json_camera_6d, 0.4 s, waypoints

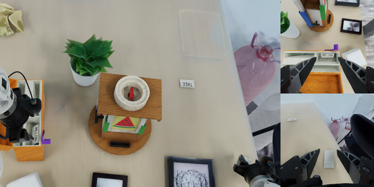R 372 233 1262, 3 -33 94, 96 28 6, 52. L -309 91 1029, 16 43 89, 10 89 -45, 66. Camera 1170, 19 -46 -87
{"right": {"position": [0.372, 0.233, 1.262], "rotation": [0.285, -0.902, -0.324, 0.958, 0.279, 0.063], "gripper": 0.052}, "left": {"position": [-0.309, 0.091, 1.029], "rotation": [0.981, -0.164, -0.102, 0.102, 0.889, -0.446], "gripper": 0.066}}

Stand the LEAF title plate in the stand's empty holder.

{"right": {"position": [0.369, 0.254, 1.283], "rotation": [0.294, -0.900, -0.322, 0.955, 0.293, 0.054], "gripper": 0.052}, "left": {"position": [-0.309, 0.091, 1.029], "rotation": [0.981, -0.164, -0.102, 0.102, 0.889, -0.446], "gripper": 0.066}}
